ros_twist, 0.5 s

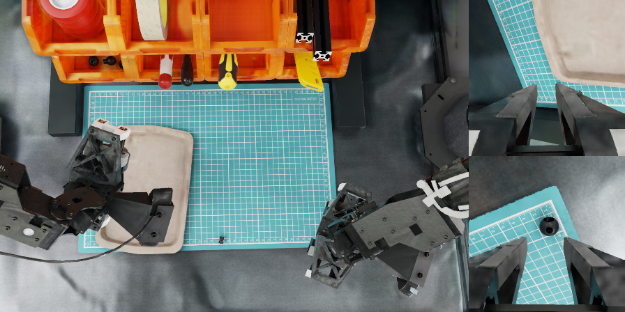R -172 -181 40, 0 0 -100, -91 42 0, 28. L -43 145 116, 52 -19 -83, -78 30 -55, 12. Camera -176 -5 800, 18 -4 -98, -3 -100 3

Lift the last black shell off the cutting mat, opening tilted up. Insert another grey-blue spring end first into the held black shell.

right_twist: {linear: {x: 0.000, y: 0.000, z: 0.000}, angular: {x: 0.00, y: 0.00, z: 0.00}}
right_gripper: {position: 0.028}
left_twist: {linear: {x: -0.034, y: -0.005, z: -0.038}, angular: {x: 0.42, y: 0.18, z: -0.54}}
left_gripper: {position: 0.011}
